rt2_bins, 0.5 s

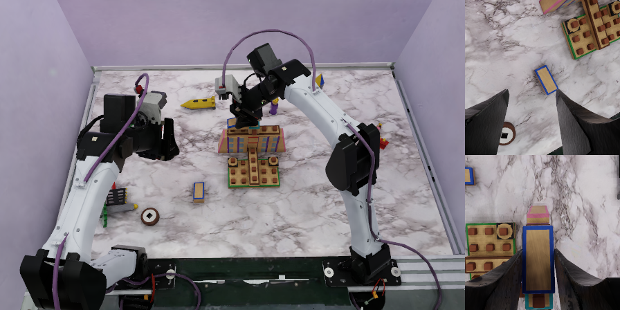R 399 28 160, 0 69 -72, 100 1 2, 31. L 279 210 209, 57 -44 -70, -37 -89 26, 49. Camera -166 52 944, 50 -1 -87, -1 -100 0

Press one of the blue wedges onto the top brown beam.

0 128 128 121 127 131 128 255 128 128 128 128 128 128 108
